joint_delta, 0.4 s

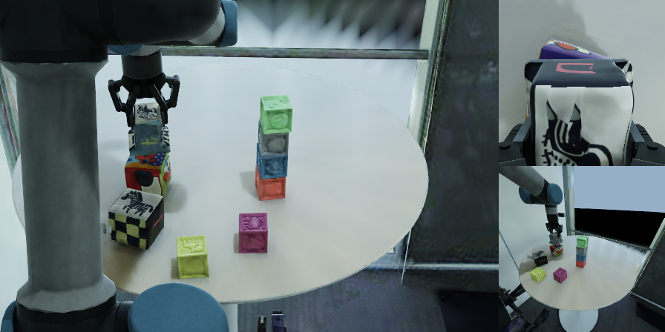R joints -180 -68 96 -118 -90 -10, 604 134 171, 0 0 -100, 18 -98 0, 50. Camera -562 -97 873, 82 2 -57, 3 -100 0

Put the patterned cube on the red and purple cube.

R502504503495500502499
